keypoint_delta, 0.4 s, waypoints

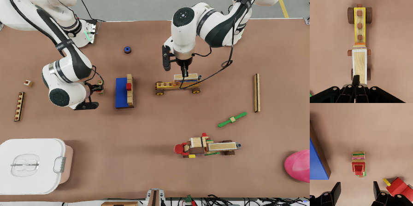R -364 823 409, -3 84 54, -100 1 -7, 63. L 138 730 438, 16 99 0, -2 1 100, 1. Camera 933, -2 94 35, 100 2 0

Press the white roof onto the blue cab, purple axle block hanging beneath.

R500500500504500499495500500 L551506508463503494463503503
